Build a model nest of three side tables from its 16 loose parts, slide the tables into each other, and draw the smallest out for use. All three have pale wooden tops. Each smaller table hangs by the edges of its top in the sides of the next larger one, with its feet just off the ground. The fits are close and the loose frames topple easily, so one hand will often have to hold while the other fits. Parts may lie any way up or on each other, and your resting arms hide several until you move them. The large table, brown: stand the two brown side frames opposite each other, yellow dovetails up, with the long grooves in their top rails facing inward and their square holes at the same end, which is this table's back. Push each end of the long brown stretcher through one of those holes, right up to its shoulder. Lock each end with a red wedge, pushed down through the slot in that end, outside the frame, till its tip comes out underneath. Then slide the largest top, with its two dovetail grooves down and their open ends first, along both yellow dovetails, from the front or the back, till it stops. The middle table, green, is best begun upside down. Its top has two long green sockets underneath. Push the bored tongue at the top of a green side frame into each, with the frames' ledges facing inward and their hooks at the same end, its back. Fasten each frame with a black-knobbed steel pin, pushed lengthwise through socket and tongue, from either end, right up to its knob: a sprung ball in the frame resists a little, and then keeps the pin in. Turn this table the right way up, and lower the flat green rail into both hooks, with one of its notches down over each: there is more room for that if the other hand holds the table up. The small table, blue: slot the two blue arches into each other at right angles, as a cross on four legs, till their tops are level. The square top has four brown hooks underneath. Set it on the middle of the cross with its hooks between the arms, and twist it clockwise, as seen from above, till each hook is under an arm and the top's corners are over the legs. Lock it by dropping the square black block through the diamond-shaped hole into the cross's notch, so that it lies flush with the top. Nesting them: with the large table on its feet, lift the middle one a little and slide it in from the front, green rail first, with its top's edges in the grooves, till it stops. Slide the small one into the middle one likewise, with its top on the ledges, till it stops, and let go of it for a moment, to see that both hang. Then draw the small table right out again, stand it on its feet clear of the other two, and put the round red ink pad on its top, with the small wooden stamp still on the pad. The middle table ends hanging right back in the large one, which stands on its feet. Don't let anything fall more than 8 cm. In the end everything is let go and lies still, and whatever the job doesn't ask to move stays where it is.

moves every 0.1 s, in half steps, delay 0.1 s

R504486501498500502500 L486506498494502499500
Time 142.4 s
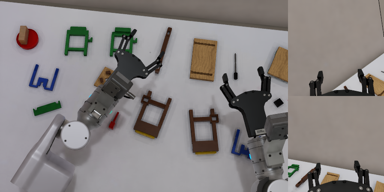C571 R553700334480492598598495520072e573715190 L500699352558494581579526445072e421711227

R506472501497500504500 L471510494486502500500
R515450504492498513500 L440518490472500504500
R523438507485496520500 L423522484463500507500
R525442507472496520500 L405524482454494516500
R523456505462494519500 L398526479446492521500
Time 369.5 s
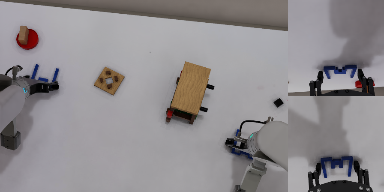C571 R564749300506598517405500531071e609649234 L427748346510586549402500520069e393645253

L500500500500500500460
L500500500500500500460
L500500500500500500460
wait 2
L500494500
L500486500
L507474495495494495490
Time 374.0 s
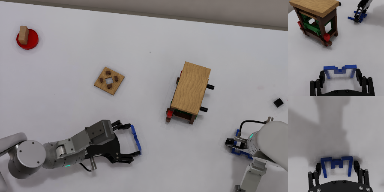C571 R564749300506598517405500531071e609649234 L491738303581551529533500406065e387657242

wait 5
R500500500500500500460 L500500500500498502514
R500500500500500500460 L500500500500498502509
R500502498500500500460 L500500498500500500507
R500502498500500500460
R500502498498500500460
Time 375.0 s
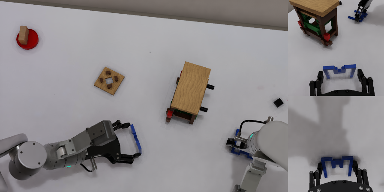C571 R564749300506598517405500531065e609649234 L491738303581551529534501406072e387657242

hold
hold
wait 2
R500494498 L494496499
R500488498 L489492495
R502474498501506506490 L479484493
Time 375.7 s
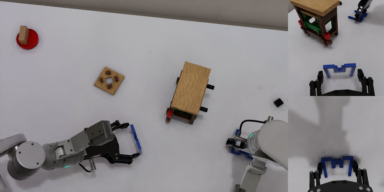C571 R563748300506599516405500531065e610649233 L490738303581551530534501406072e386656240

R502464498502512512490 L472478490
R500456500501522524490 L465478495504506503500
R496454499500532532490 L465476497509510509500
R494458501502542542490 L470482514520518515500
R484464498502546548490 L477488523527526521500
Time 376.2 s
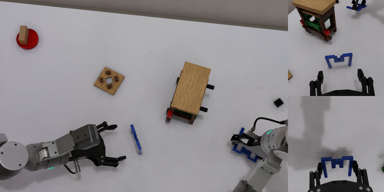C571 R562740299488598516415481549065e614647225 L482734301580554527527507404072e383653235

R477470497501548550490 L485492538536534528500
R467474496499548551490 L490496544543542533500
R461476497499550551490 L494498549543544535500
R455478496499548551490 L493500551543542535500
R447482497499548551490 L494498549543542535500
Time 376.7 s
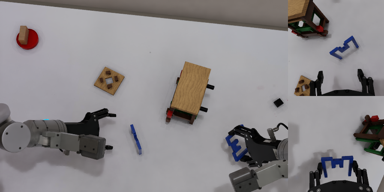C571 R553732299453583531463450578065e620650211 L477735309570568520485542410072e386651241

R443484497499548551490 L494498547543542535500
R435486495499546551490 L496498547543544535500
R431488495497546551490 L494500545543544535500
R421490494497546551490 L494500545543544535500e518502526
R415492497497546551490e490554515 L496500545541544535500e517502524
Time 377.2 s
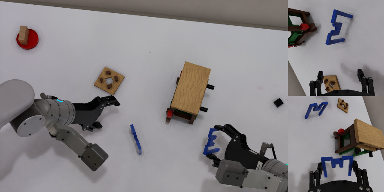C571 R537726301439556557528448581065e620656205 L474737321553581525437558448072e391649249

R402494495497544553490e478574531 L498500543541544535500
R399496497497546553490 L498500543543544535500
R389498499497544553490 L497502541541544533500
R381498502499544553490 L499504536541544533500
R389508503498540547490 L497502539541544535500
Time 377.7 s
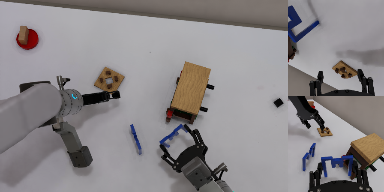C571 R512724303451528583579475556065e611676216 L471738332538584540408540502072e395648255

R402518503497534541490 L499502536541544535500
R432524505498526529490e408590506 L500502532536538529500
R452524504498516518490e430562493 L499504526530532526500
R482522504497510510490 L502502518521524519500
R496516503 L506500511513516510500
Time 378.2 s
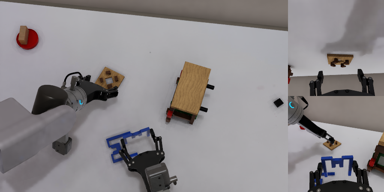C571 R493728304466518592594499535065e589700222 L469739341530578555410505542072e398647258

R504508503 L505500505506508503500
L502500502
L502498502
L502496502
L504496501
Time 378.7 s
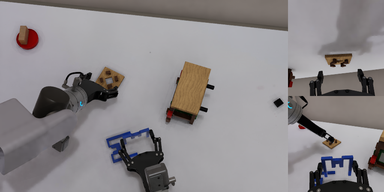C571 R493730304467518593594500533065e589701221 L469740342531577557412501547072e398647258

L504496501
L504498501
L504498501
L504496501
L502496502
L502498502
L502498502
L502498502
R515496494 L508496485500508502500
R529492488 L512496468498516502500
R559488476 L518498435495532505500
R580482467 L519498413493544509500
R605480456 L525496388491554509500
R616474448 L529494371489562511500
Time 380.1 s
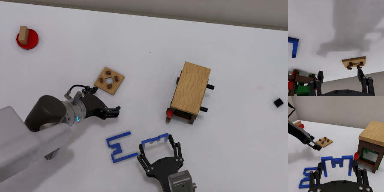C571 R507726299467517593594501533065e600693214 L473740327541580544428498570072e395644255

R624474447 L527494381491556509500
R622472447498498498490e574394403 L525494400493550507500
R609476453e555400412 L517496427495534507500
R596478461 L512496452497522504500e495504495
R567486473 L507496477498512502500e495510495
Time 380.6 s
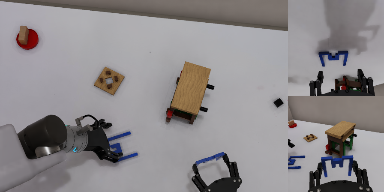C571 R537719287466518592594500535065e618670194 L479739302547586518465499594072e392640251

R546492482 L505498493
R521498489
R507502495
hold
hold
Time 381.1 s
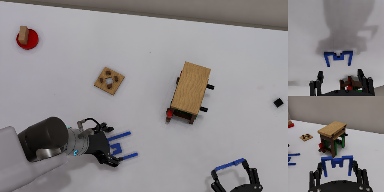C571 R545717284466518592594500534065e621661188 L479739300547587516468500595072e392641250

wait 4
L504506501
L506514503
L513522504
L515528504
L514526502
L513524504
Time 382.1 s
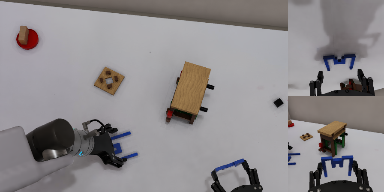C571 R545717284466518592594500534065e621661188 L482743300547587516468500595072e394642253

L513520504
L511518505
L506512503
L504506503
L503502504
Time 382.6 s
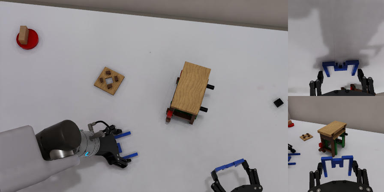C571 R545717284466518592594500534065e621661188 L484748301547587516468500595072e397644256

hold
hold
hold
L502500502500500498460
L500500500500500498460
L500500498500500500460
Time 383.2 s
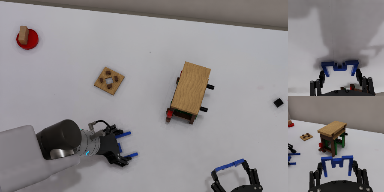C571 R545717284466518592594500534065e621661188 L484748301548586516468500595065e397644257

L500500498500500500460
L500500498498500500460
hold
hold
L498494500
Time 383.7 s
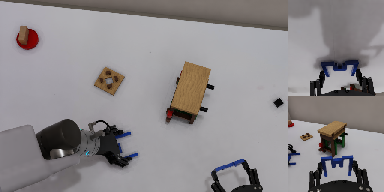C571 R545717284466518592594500534065e621661188 L484748301548586516468501595065e397644257

L498486500
L502476502496496497490
L506468499489492493490
L508464501478484485490
L512464502471476478490
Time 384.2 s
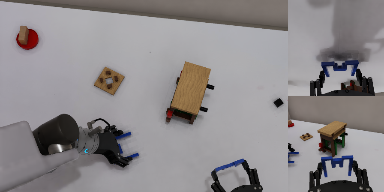C571 R545717284466518592594500534065e621661188 L485743300551585511464510593065e396643256

L510472503462468475490
L514480496452466470490
L512488500450462470490
L512492500450460472490
L514492496450460474490
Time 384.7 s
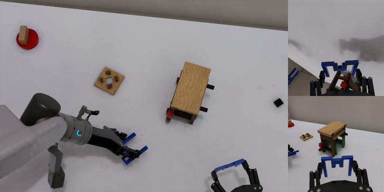C571 R545717284466518592594500534065e621661188 L490736299571571497447555565065e395647254

L512494496450458476490
L511496494451458478490
L511498492449458479490
L513500492449456481490
L513502492447456483490
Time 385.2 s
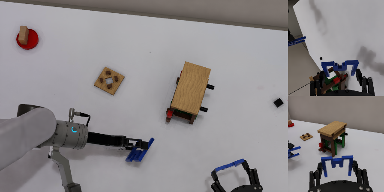C571 R545717284466518592594500534065e621661188 L495733298586551500449586508065e393652252

L515500488448458485490
L515504488448460485490e487522478
L514504486446460485490e487520478
L515504488446458487490
L517502488446458489490
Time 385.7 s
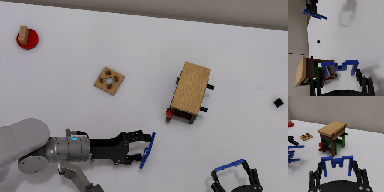C571 R545717284466518592594500534065e621661188 L499732297590541514472580447065e391657248

L518506483444460489490
L518508482442462492490
L516508482442464492490
L518508483442464492490
L518510485442464492490
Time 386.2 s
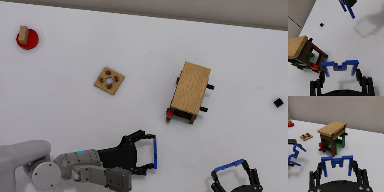C571 R545717284466518592594500534065e621661188 L503733295586543527507541409065e389658246

L518512485451470492490
L516518486457474494490
L513522490469482496490e504520499
L509522493481490496490e504522501
L505520495490494497490
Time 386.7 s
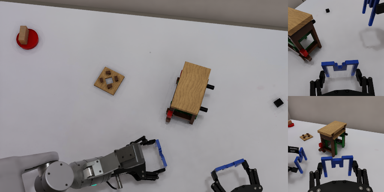C571 R545717284466518592594500534065e621661188 L507738293582550529532503405065e390661246

L502516498
L500508500
hold
hold
hold
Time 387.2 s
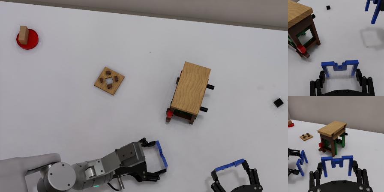C571 R545717284466518592594500534065e621661188 L507740293582550529534500406065e391663246

hold
L500504498
L500508498
L500510500
L498512500
L498510500
L498508498
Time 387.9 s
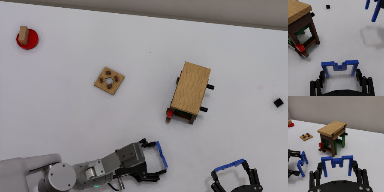C571 R545717284466518592594500534065e621661188 L507742293582550529533500406065e391663247

hold
hold
hold
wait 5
L500500500500500502514
L500500500500500502509
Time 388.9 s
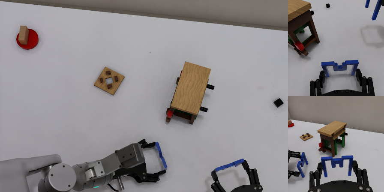C571 R545717284466518592594500534065e621661188 L507743293582550529534500406065e391663247

L500500500500502500507
hold
hold
hold
hold
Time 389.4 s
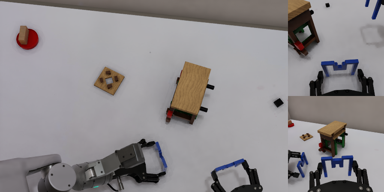C571 R545717284466518592594500534065e621661188 L507743293582550529533500406072e391663247

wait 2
L496496499
L490492497
L479486493
L470482490
L463480493503504504500
L459478497507508505500
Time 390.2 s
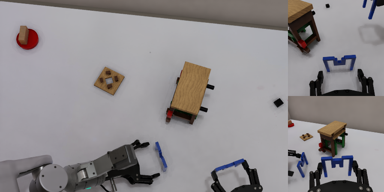C571 R545717284466518592594500534065e621661189 L502740291582550528532501405072e388660243

R484500504 L461482513516518512500
R467500508 L465488525520530517500
R432498517 L468492547529538524500
R408496524 L470494562536544528500
R385494529 L476494564536548529500
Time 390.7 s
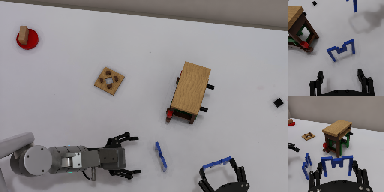C571 R536719286467519592594500534065e618669194 L493738295579560515503521402072e387655242

R375496535 L476494566538548529500
R395506530 L478494565538550527500
R421514525502498502490e444570534 L476496564536550529500
R454530516e461546513 L476494566536548529500e536496542
R477540507 L478494563536548529500e536496540
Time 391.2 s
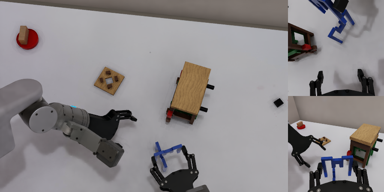C571 R511721292465518592594500535065e606691207 L486739309564577503450544426072e395652254

R492540503 L480494561536548528500
R496536499 L480494559536550528500
R498526500 L480494559536550529500
R498520500 L480496559534550530500
R496508501 L481498557534550528500
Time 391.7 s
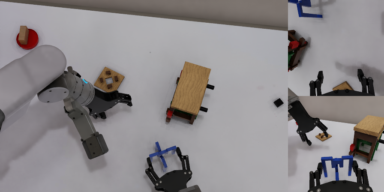C571 R509729293466518592594500535065e602695207 L479738324541591506412541476072e405649264

R498502498 L479498557534550528500
R498498500 L481498553534550528500
R498500500 L483496553534550528500
L485498542529544524500
L487500536525536521500
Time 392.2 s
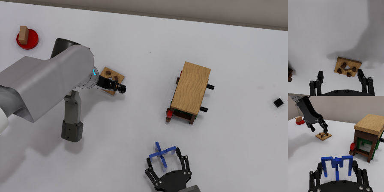C571 R509730293466518592594500535065e602695207 L473738339522595523406514530072e412647269

L491500523516526514500
L498500514509518509500
L499500508505508505500
hold
hold
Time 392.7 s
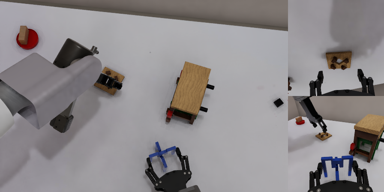C571 R509730293466518592594500535065e602695207 L471738344516594530412500547072e414646270

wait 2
R498502500 L502506502
R498504500 L505514505
R500506500 L505526507
R500508500 L505534507
R500508500 L505534505
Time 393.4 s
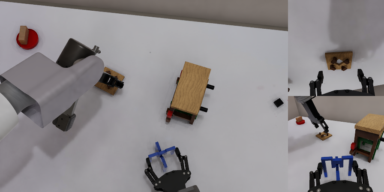C571 R509731293466518592594500535065e601696208 L472741346516594531412500547072e416647271

R500506500 L504530503
L503526504
L503524504
L502516502
L502510498
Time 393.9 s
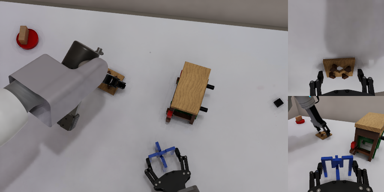C571 R509732293466518592594500535065e601696208 L473747348516594530412500547072e419650272

L502506498
L502504498
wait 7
R500502500
R500504500
R500508498
R500510498
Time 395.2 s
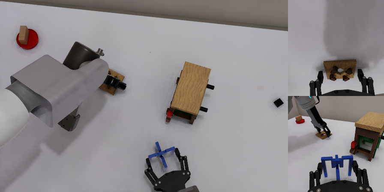C571 R509732293466518592594500535065e601696207 L473748348516594530412500547072e419650273

R500512500
R500512500
R500512500
R500512500
R500512500
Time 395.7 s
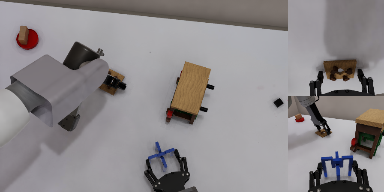C571 R508735293466518592594500535065e600697207 L473748348516594530412500547072e419650273

R500512500
R500512500
R500512500
R500510500
R502508500
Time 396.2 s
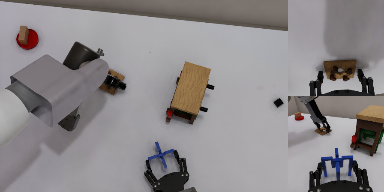C571 R508738293466518592594500535065e599698207 L473748348516594530412500547072e419650273

hold
hold
hold
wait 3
R500502500500500500514 L500500500500500500460
R500502500500500500508 L500500500500500500460
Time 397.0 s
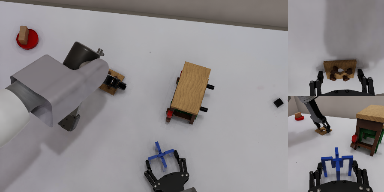C571 R508738293465517592594500535065e599698207 L473748348516594530412500547067e419650273

R500502500500500500506 L500500500500500500460
R498496500 L500500500500500500460
R498496500 L500500500500500500460
R498494500
R498494500
R498494502
R498494502
R501492496 L500494500
R503490490 L500488500
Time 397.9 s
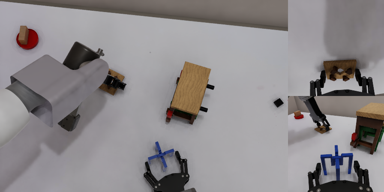C571 R509739293466518592594500535071e599698207 L473748348516594530412500547062e419650273

R507490477 L503474494497496494490
R512488468 L509464491494492489490
R515484464499496504500 L519458479487486478490
R518478465495494509500 L528456468480480468490
R521470479490484517500 L533456459475472461490
